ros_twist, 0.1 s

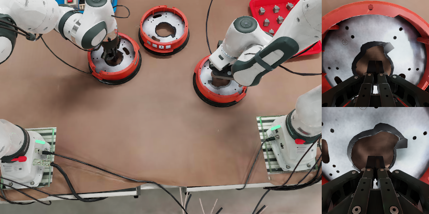R 262 -280 28, 1 0 -100, 20 98 1, 0. L 383 176 26, 0 1 -100, 86 -51 0, 0. Camera -249 8 1085, 34 -2 -94, -7 -100 0

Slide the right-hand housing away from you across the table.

right_twist: {linear: {x: 0.087, y: -0.005, z: 0.001}, angular: {x: 0.00, y: 0.00, z: 0.00}}
right_gripper: {position: 0.000}
left_twist: {linear: {x: 0.000, y: 0.000, z: 0.000}, angular: {x: 0.00, y: 0.00, z: 0.00}}
left_gripper: {position: 0.000}
